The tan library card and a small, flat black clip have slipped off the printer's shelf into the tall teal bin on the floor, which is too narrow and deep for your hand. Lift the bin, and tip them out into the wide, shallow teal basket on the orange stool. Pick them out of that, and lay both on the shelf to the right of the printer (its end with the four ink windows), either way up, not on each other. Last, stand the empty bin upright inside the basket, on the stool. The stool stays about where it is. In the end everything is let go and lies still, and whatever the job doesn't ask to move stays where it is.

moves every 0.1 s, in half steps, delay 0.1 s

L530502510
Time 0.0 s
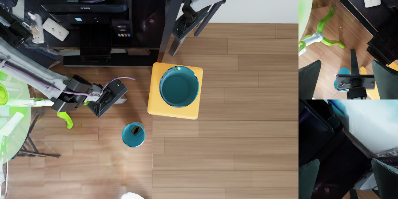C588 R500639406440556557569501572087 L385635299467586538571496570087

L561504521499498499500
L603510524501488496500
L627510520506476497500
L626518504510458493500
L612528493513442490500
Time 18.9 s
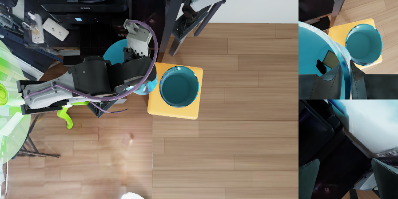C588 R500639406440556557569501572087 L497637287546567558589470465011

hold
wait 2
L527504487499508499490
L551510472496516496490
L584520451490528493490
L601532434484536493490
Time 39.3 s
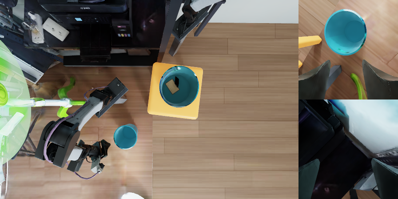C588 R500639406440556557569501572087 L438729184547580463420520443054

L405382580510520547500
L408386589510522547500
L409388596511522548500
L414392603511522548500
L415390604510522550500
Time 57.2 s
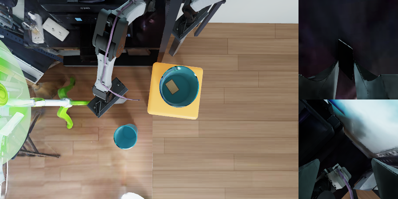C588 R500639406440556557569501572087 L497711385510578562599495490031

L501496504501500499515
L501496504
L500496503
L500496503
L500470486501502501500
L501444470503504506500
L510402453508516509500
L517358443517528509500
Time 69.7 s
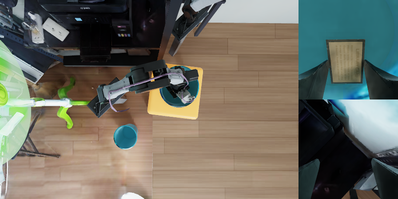C588 R500639406440556557569501572087 L545738274513593466419490442059

L527322493503482483500
L496338504501472487500
L480350514500464489500
L462356527500456489500
L445364541499448490500
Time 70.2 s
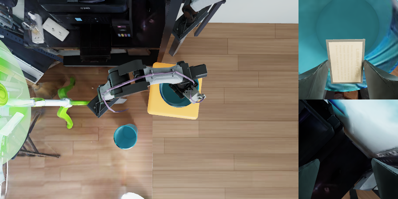C588 R500639406440556557569501572087 L546707276525592470428497431059

L425376549497442492500
L414388549496440493500
L407400548496440493500
L407410548497440492500
L404420545497440492500
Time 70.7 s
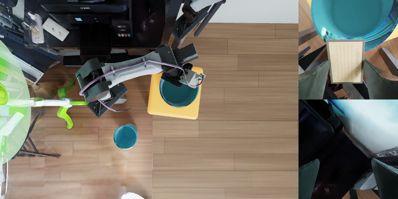C588 R500639406440556557569501572087 L531683289542589482458501409059

L402428544497440492500
L404436542496440490500
L405442541497442489500
L407448539497442489500
L409454537497442489500
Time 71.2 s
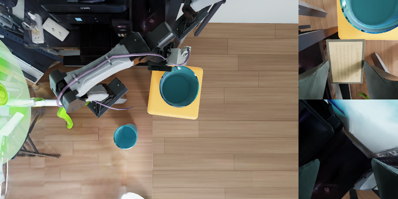C588 R500639406440556557569501572087 L512668302554584501496504400059

L414458538499442487500
L418464537499444487500
L424468539499444487500
L429472542497444489500
L441476551497444486500
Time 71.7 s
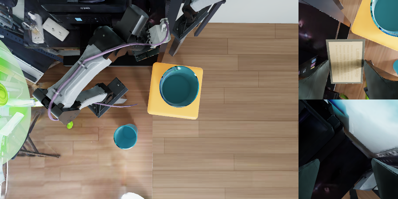C588 R500639406440556557569501572087 L496659314557578524534504406059

L452474559499442484500
L470470578501442482500
L483470593501442482500
L500478613499440484500
L508490622496440487500
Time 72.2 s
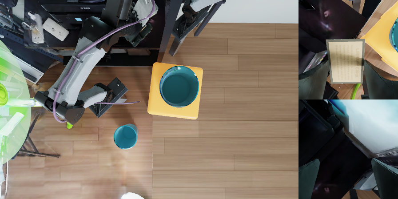C588 R500639406440556557569501572087 L490656331552573544565499424059

L515508626496440490500
L515520626494440494500
L517544613492442500500
L518562606490444504500
L521584581487448507500
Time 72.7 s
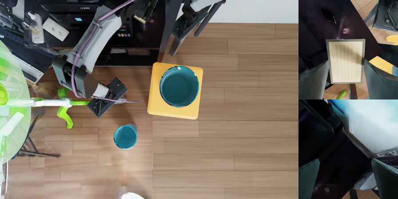C588 R500639406440556557569501572087 L495665356537576554586494450059

L527596564484452507500
L523608537482456507500
L520612520482460504500
L504612504480462506500
L497610494480464506500
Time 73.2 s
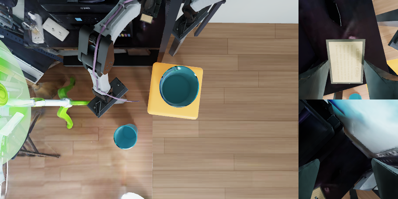C588 R500639406440556557569501572087 L498691364518586547596494474059

L493598490482468504500
L492590486484472504500
L492572486487478504500
L490562484490482504500
L492540486494488506500
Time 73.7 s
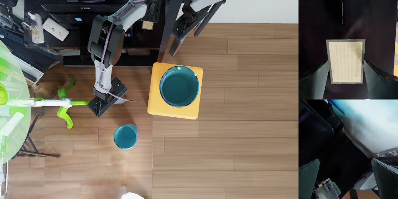C588 R500639406440556557569501572087 L498708364511591540599493488059

L492524486497492506500
L493514487499494504500
L492512489499494504500
L493512487497496506500
L493512487497496506500
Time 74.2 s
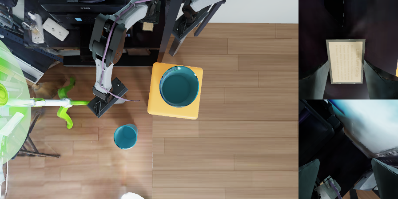C588 R500639406440556557569501572087 L498709363510591539599493490059

L493512487497496506500
L493510487499496504500
L493510487499496504500
L493510487499496504500
L493510487497496506500
L493510487497496506500
L493510487499496504500
L493510487499496504500
L493510487499498504500
L493508487499498504500
L493510487497498506500
L493508487497498506500
L493508487499498504500
L493508487499498504500
L493510487497498506500
L493508487497498506500
L493508487499498504500
L493508487499498504500
L493508487497498506500
L493514487497498506500
L493520487499498504500
L493520487499498504522
L492518486497498506522
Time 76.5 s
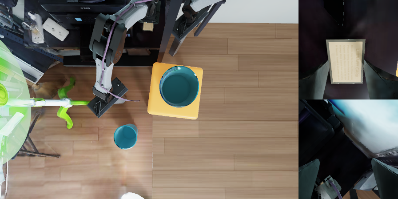C588 R500639406440556557569501572087 L498710364510591540599493490066

L490516484497498506514
L492514486497498506500
L492514486497498506500
L492514486497498506500
L494480486500494503500
L496448487504490499500
L506398489513478487500
L520348497526466475500
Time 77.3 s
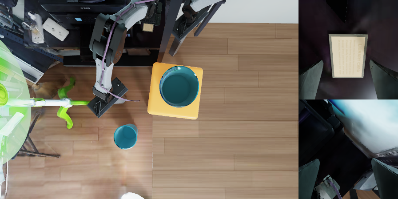C588 R500639406440556557569501572087 L496710361508592537600494494080

L524316501534456463500
L523314497534452458500
L503332486527450456500
L487350479520448455500
L466362463514448455495
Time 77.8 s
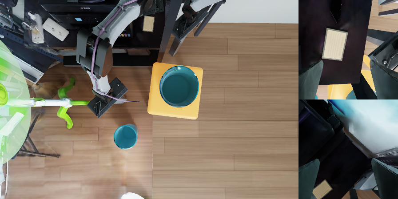C588 R500639406440556557569501572087 L500679361518580558593468516080

L452368452511446455495
L429376440507444453493
L418384432506444452495
L404402421503442455494
L400418414500442455500
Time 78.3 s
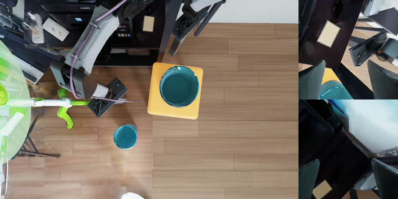C588 R500639406440556557569501572087 L486657349516572568571444542070

L394438411496442456494
L391452414493442459500
L396468415492442463494
L400478416492442466500
L405488419490442467495
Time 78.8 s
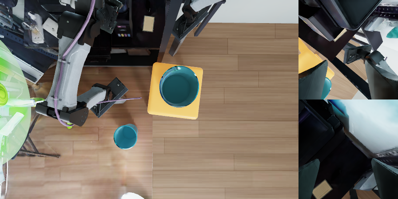C588 R500639406440556557569501572087 L463648331504573569535435567062

L410494423490442470500
L415500429489442472494
L421506432490442473500
L428510436492442475500
L434512436490444476500
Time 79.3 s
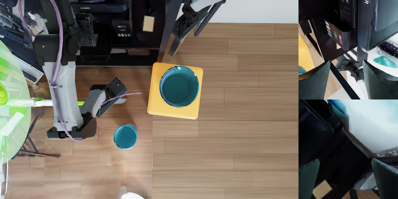C588 R500639406440556557569501572087 L444648316487579560494438579056

L436514439490444476500
L438516440490444479500
L442518442490444479500
L446518441490444479500
L449520441493442479500
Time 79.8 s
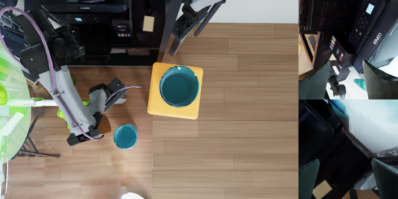C588 R500639406440556557569501572087 L429650305475586544454449573056

L451520442494442480500
L453520436493442482500
L455520432493444482500
L456520428493444484500
L459520425494444486500
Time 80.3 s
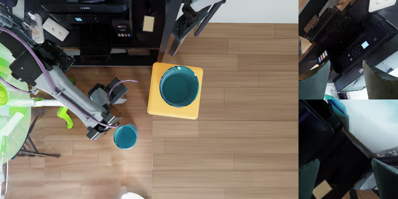C588 R500639406440556557569501572087 L417653292468591527422459548056

L465520416494444489500
L468518408493444490500
L476514394492446494500
L482512385490448496500
L497520378487452496500
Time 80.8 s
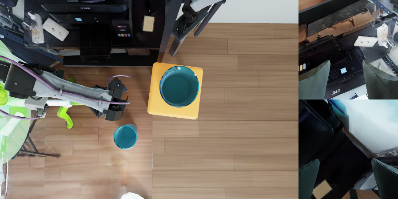C588 R500639406440556557569501572087 L407655272465593506407464507056

L513530377484454493500
L530548377484458487500
L537560378483460483500
L540576378482464476500
L543584378482466470500
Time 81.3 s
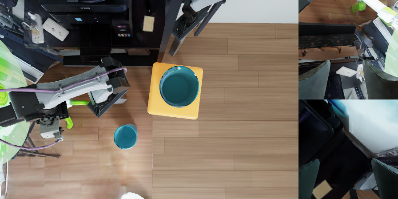C588 R500639406440556557569501572087 L409664246474595485409470472056

L550592380485468465500
L554596378487468459500
L560598384489470458500
L565598387492470458500
L572596394492470458500
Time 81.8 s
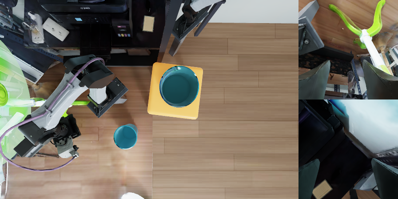C588 R500639406440556557569501572087 L415683220500597476415488449056

L575598397492470458500
L578600403493472459500
L582600407493472459500
L586600414493472459500
L588600418493472459500
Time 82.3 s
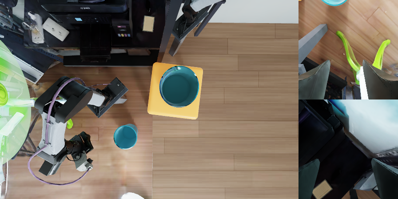C588 R500639406440556557569501572087 L425705197526593474427502431056

L589602425492472460500
L589602425490474462500
L586598422486474463500
L584594420483474463500
L581596422480474466500
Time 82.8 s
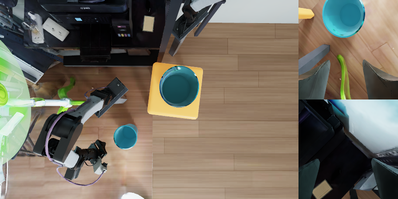C588 R500639406440556557569501572087 L440731182549584478442512420056

L581598425480474466500
L579604435480474466500
L576608441477476466500
L568610452476480467500
L561610462477482469500
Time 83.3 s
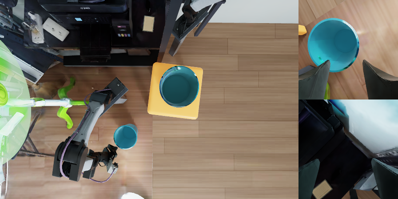C588 R500639406440556557569501572087 L452758169565572476457509410056

L548596475482484473500
L538584482483486477500
L525558486484490482500
L520542489484492484500
L514516492487494487500
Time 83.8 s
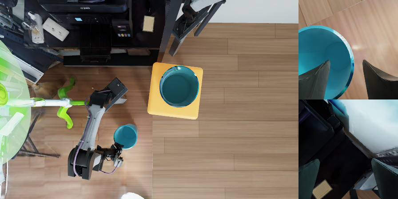C588 R500639406440556557569501572087 L457779167573563475463506407056

L510500493492496489500
L509490492494498492500
L506488489493498493500
L504490493496498493500
L506490494496498493500
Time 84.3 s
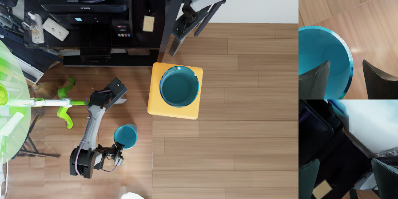C588 R500639406440556557569501572087 L457780166575562475464505407056

L506490494496498493500
L507490499497498494500
L507490499497498494500
L506490497497498494500
L506490500497498494500
L507490499497498494500
L506490500497498494500
L507490499497498494500
L507490499497498494500
L506490500497498494500
L506490500497498494500
L506490500497498494500
L506490500497498494500
L506490500497498494500
L504492499497500494500
L504494499
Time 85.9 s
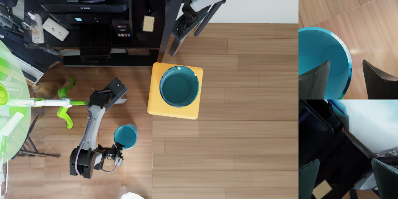C588 R500639406440556557569501572087 L458780166576560474465504406056

L503494500
L500496503
L500496503
L500498503
L500530503
L499562501
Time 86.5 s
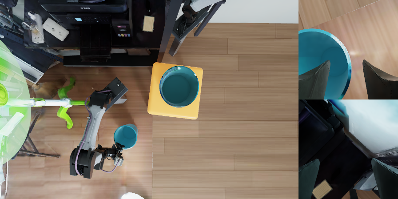C588 R500639406440556557569501572087 L458780165576559474465503406056

L499588501
L499592504
L499568499500500500489
L496544493497500500489
L496520490497500500460
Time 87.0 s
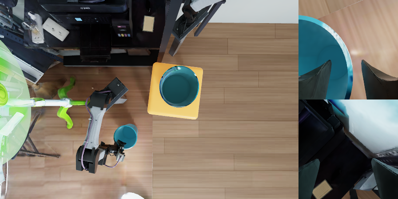C588 R500639406440556557569501572087 L458796167577559475465505406045

L496508490497500500460
L499504499500500500470
L499506504501500499489
L499506504501500499489
L499506501500500500489
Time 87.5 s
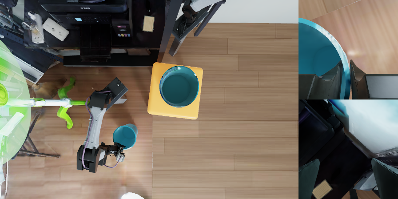C588 R500639406440556557569501572087 L458796165577559474465504406012

L489478500501502501490
L479450499503504503490
L462400496501508507490
L442356476497512511490
L431320459493516513490
L428306448489518514490
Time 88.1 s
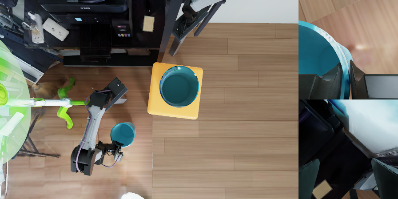C588 R500639406440556557569501572087 L453781169574562474461507408011

L431310467489518514490
L438320489491520514490
L441326506494522514490
L442326510494524514490
L442324513491526514490
